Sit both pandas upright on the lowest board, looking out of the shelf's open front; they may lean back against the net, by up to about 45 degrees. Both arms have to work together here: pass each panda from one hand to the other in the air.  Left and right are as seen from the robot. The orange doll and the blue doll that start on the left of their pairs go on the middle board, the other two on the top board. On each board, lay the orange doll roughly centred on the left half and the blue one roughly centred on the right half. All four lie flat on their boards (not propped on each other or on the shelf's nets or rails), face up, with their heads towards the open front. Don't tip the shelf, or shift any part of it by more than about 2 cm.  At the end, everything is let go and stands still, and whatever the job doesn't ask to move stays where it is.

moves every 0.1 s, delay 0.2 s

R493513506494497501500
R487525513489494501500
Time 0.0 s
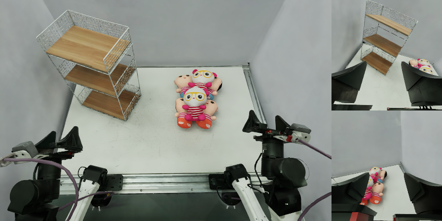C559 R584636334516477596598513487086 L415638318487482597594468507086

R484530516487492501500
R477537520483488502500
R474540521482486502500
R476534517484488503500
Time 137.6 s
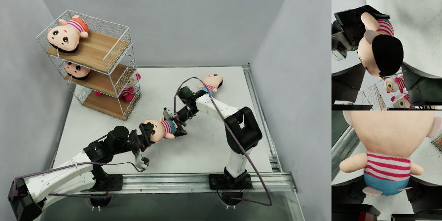C559 R500711351424550458450496586079 L482696342577550540454587482086

R500502501 L502505500
R500502501 L501505499
R500502501 L501505499
R500502501 L501505499499500500495
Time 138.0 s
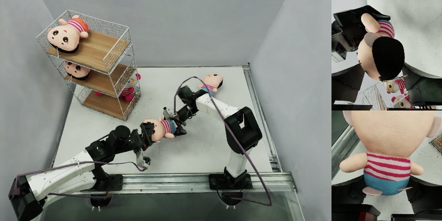C559 R500711351424550458450496586079 L483697343577549540454587482086

R500502501 L501505499499500500495
R500502501 L501505499499501501495
R500502501 L501504499499501501492
L502503499499501500495
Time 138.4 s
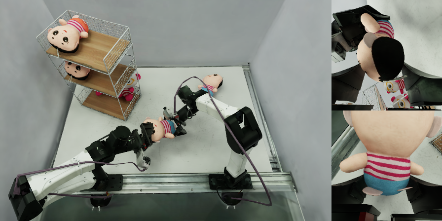C559 R500711351424550458450496586079 L483697343577549541454587482083

L502503498499501500492
L502502498499501500492
L502502498499501500495
L502502498499501500506
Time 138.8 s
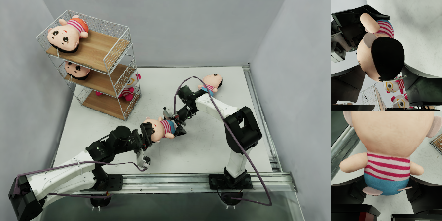C559 R500711351424550458450496586079 L483697343577550541454587481081

L502502498
L502502498
L502502498
L502502498
L502502498
L502502498
L502502498
L502501498
L502501498
L502501498
L502501498
L502502498
L501501498
L501501498
L501501498
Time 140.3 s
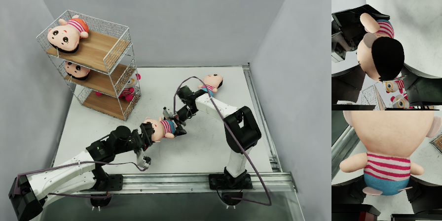C559 R500712351424550458450497586079 L483698343576550541454587481080

L501501498
L501501498
L501501498
L501501498
L501501498
L501501498
L501501498
L501501498
L501501498
L501501498
L501501498
L501501498
R500500500501500500514 L501501499500501500490
R500500500501500500508
R500500500501500500507
L500500500500501500460
L500500500500501501460
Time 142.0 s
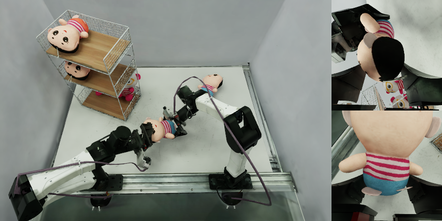C559 R500712351424550458450497586086 L483698343577549541454587481079

L500500500500501501460
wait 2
R505496503
R511493506
R511493505
R513490507
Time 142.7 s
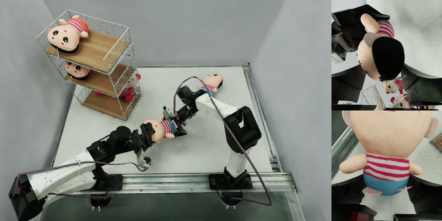C559 R500712351425550458449497586086 L483698343577550540454587481078

R515488510 L497500501
R516487511 L496501502
R516489510 L495503501499498502490
R515491508 L494505501498497503490
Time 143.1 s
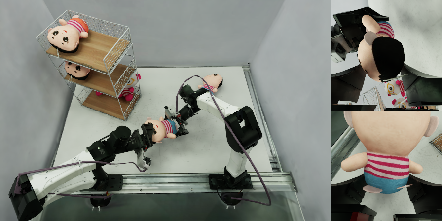C559 R503709352424550458449495586086 L485696343579547539455588484078

R514493506 L495506500498498503490
R512494505 L496502501499497501490
R512496502497499499500 L497498504501497500490
R510498499496499498500 L497494506502496499490
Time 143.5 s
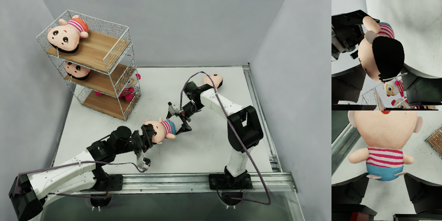C559 R506706356423550460450491586086 L484699341578551536452586481078

R509501497494499497500 L497493508503495498490
R507504495493499497500 L497492509503495498490
R506505495493500497500 L497491509504495498490
R506505495494500497500 L497491509504495498490
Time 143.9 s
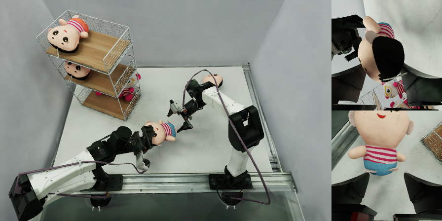C559 R507705357423550460449489586086 L484700340578552534451585481078

R505504495494500497500 L497491509504495498490
R505504495494500497500 L497491509504495498490
R506504495494500497500 L497491509504495498490
R506504495494500497500 L497491509504495498490
R506504495494500497500 L497490509504494498490
R505504495494500497500 L497490510504494498490
R505504495494500497500 L497490510504494498490
R505504496494500497500 L497490511504494498490
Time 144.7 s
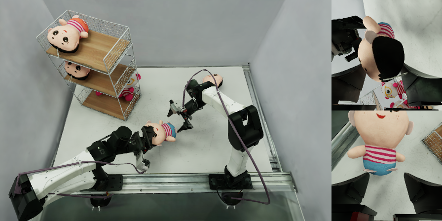C559 R507705357423550460449490585086 L484700340578553534451585480078

R504503497495500498500 L497490511504494498490
R504503497496500498500 L497490511504494498490
R504502497496501498500 L497490510504494498490
R504502497496501498500 L497490510505494498490
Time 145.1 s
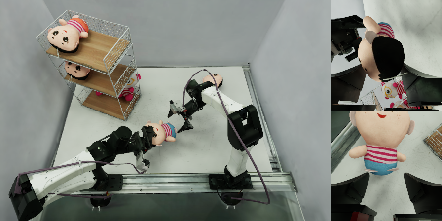C559 R507705356424550459449491585086 L484701340578553534451585480078

R504502497496501498500 L497489510505494498490
R504502497496501498500 L497489511505494498490
R504502497496501498500 L496489511505494498490
R504502497496501498500 L496489511505494498490
R504502497496500498500 L496489511505494497490
R503502497496500498500 L497489511505494498490
R502502498497500499500 L497489511505494498490
L497489510505494497490
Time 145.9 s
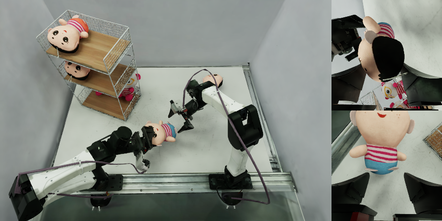C559 R508706356424550459449494586086 L484701340578553533451585480078

L497489511505494497490
L497489511505494497490
L497489511505494497490
L497489511505494498490
L497489511505494498490
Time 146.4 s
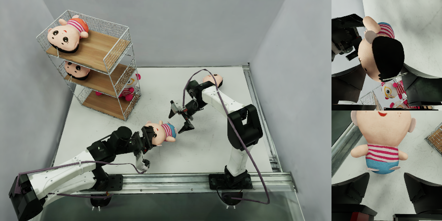C559 R508706356424550458449495586086 L484701340578553533451585480078

R506496502 L497489511505494498490
R512492503500498500500 L497489511504494497490
R520488512499503497500 L482486509502490500490
R525487519498508493500 L468483507500486502490
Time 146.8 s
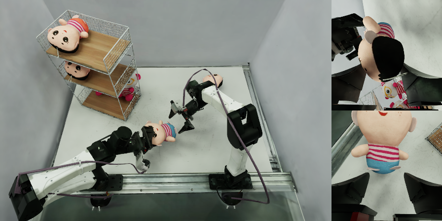C559 R509705357424550458449495586086 L484701340578553534451585480078

R526489519497511491500 L459482505498483504490
R525492519496513488500 L452478506497480504490
R523496518495515485500 L449480504496479506490
R520499516495515484500 L450486503495480507490
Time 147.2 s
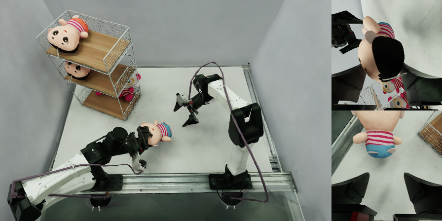C559 R515700364421550465457496590086 L476697339574555538451584475078

R519499518495517484500 L448487500495480507490
R519499521497518484500 L447487498495480507490
R517497522499517485500 L451487497496481507490
R517496524500518485500 L452481498498481505490
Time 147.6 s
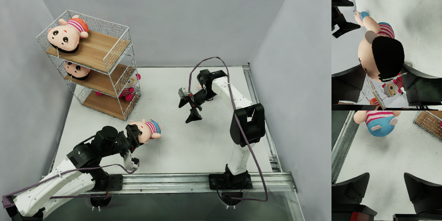C559 R520699368423557472470507595086 L464693338565561545451579464078

R517494525501520486500 L452477499499481505490
R515495523501518487500 L456478501500482504490
R516494524502520487500 L457474501502482503490
R516491526503521486500 L459472499503483503490
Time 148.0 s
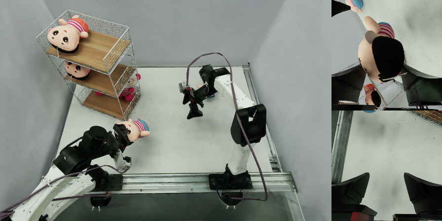C559 R523698373425563480484512598086 L453688336557564552454577456078

R514491523504519488500 L466475499504486503490
R515490525504521488500 L467470501506486502490
R516489526504523488500 L466469503508485502490
R514488524505520489500 L470471504508487502490
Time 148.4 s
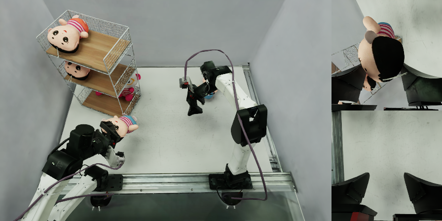C559 R526698378429570490502517599086 L442681336547564561461577449078

R515486527506522489500 L471470505509486502490
R516487528506524489500 L473472505509487502490
R518487531505527488500 L474472506509487501490
R518487533505529488500 L475472508510487501490
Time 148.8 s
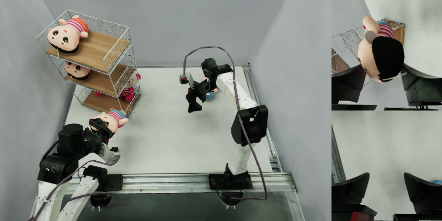C559 R528698383435576499520518596086 L433674337537561571469579448078

R518486534505531488500 L482473508510491501490
R518489535504532489500 L485473509510493501490
R518492534504533489500 L486467514514494500490
R518494535504533490500 L486460518518494500490
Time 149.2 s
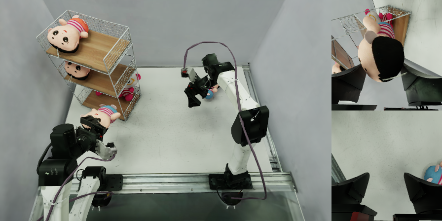C559 R532695389444582512543516589086 L427670338528556578476583449078

R518498535504532490500 L485453524524495499490
R518499535504532491500 L483448528528496499490
R514499530505526493500 L485455524524496500490
R515498530506526493500 L483464528523499500490
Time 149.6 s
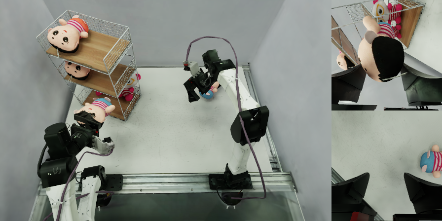C559 R535694394455586524565513575086 L422661343523543587482590460077

R515496532508528493500 L482470532523501500490
R516496534509529493500 L475489533516499498490
R516497535509530493500 L472503531510497497490
R514496531509526494500 L480507524506498497490
